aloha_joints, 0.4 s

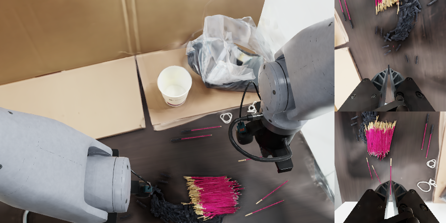R joints 33 -81 -91 -107 80 1 22, 316 -227 82, -11 0 -99, 99 3 -11, 1. L joints -20 -79 62 -120 -83 32 14, 299 86 54, 21 -2 -98, -96 16 -21, 4. Camera 100 7 845, 41 -6 -91, -16 -99 0
[-0.352, -1.378, 1.081, -2.087, -1.445, 0.552, 0.245, 0.04, 0.570, -1.420, -1.580, -1.870, 1.401, 0.025, 0.390, 0.01]

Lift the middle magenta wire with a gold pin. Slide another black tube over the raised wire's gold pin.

[-0.349, -1.363, 1.035, -2.145, -1.540, 0.599, 0.477, 0.00, 0.507, -1.498, -1.485, -1.620, 1.494, 0.081, 0.667, 0.00]
